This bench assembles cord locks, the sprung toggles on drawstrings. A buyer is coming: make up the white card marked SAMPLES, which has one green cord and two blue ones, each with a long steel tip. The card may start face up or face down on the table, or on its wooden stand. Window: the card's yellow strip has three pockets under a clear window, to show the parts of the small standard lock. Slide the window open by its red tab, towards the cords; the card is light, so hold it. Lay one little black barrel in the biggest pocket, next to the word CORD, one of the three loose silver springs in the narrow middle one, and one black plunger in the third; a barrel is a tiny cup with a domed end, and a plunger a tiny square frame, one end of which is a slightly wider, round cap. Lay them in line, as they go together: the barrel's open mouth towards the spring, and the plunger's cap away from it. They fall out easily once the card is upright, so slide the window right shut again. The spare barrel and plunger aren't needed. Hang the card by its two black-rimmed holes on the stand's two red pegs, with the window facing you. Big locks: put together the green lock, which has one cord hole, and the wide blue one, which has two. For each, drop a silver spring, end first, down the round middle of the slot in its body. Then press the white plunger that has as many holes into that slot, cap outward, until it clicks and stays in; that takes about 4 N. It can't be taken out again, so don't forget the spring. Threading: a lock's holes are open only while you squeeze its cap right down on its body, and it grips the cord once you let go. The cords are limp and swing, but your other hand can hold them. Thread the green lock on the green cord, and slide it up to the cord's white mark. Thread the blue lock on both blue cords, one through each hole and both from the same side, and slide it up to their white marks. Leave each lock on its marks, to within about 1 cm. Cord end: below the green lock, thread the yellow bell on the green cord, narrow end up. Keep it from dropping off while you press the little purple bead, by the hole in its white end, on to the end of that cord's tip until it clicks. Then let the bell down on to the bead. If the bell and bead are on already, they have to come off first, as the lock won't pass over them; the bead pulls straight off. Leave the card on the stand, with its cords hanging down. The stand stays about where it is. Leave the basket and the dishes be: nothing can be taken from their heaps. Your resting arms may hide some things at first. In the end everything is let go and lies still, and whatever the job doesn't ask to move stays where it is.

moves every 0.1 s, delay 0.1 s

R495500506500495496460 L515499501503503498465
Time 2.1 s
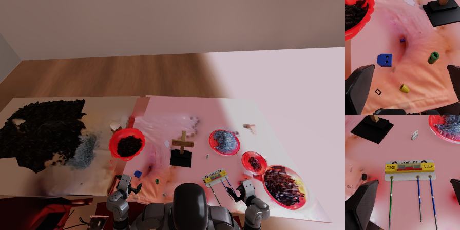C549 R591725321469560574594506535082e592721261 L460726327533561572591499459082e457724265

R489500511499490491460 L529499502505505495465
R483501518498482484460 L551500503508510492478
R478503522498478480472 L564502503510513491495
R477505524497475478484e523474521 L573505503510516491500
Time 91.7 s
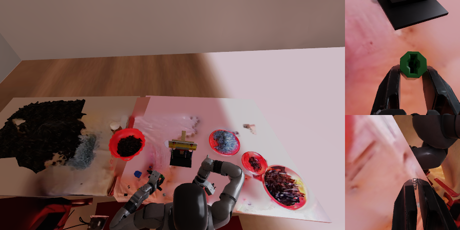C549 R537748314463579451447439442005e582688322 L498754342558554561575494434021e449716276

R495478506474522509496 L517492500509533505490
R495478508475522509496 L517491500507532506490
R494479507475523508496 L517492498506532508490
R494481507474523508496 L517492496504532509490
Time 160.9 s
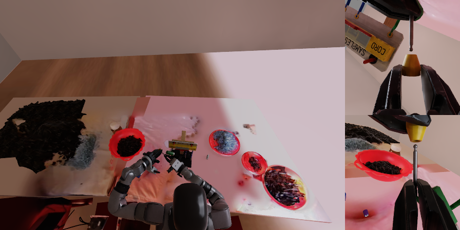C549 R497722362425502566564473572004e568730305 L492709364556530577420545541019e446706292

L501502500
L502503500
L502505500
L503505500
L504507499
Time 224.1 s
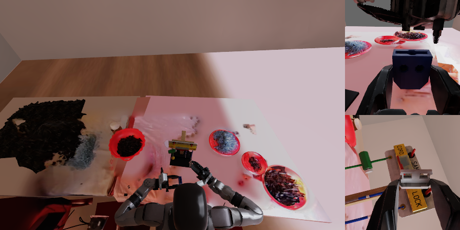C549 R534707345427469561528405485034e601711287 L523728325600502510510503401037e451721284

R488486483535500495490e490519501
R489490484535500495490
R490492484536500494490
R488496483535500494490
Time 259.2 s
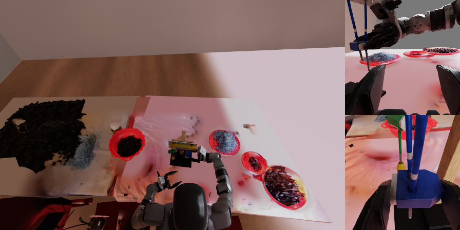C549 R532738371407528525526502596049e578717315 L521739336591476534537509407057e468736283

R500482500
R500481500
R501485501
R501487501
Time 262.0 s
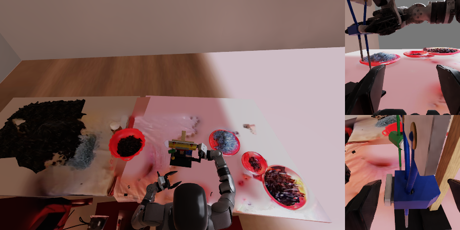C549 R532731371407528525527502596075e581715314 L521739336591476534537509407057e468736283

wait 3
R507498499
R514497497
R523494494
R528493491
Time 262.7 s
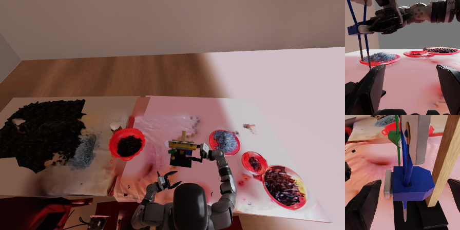C549 R537730371408528526527502596075e584715312 L521739336591476534537509407057e468736283

R537498487499506503500
R543505484499511506500
R536505486500512507500
R526500491502510506500
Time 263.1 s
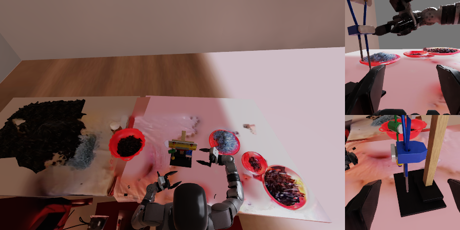C549 R552732365410525535537506593075e590716305 L521739336591476534537509407057e468736283

R513499496502506503500
R506498499501502501500
R501498500
hold
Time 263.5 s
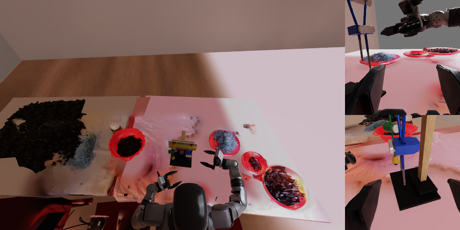C549 R555732364411522539541506591075e592718301 L521739336591476534537509407057e468736283

hold
hold
hold
hold
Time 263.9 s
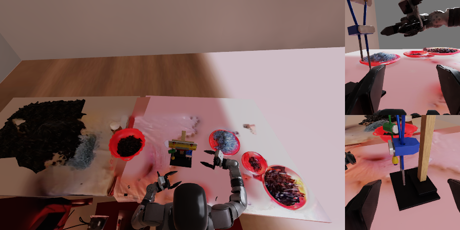C549 R555731364411522539541505591075e592718301 L521739336591476534537509407057e468736283

hold
hold
hold
hold
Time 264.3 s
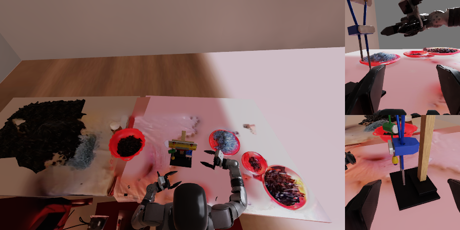C549 R555731364411522539541506591075e592718301 L521739336591476534537509407057e468736283

hold
hold
hold
hold
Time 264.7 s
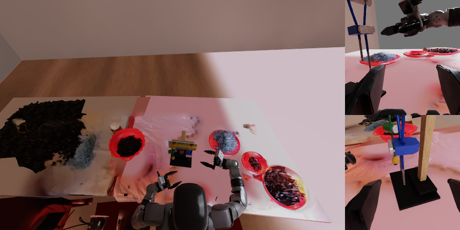C549 R555732364411522539541506591075e592718301 L521739336591476534537509407057e468736283

done
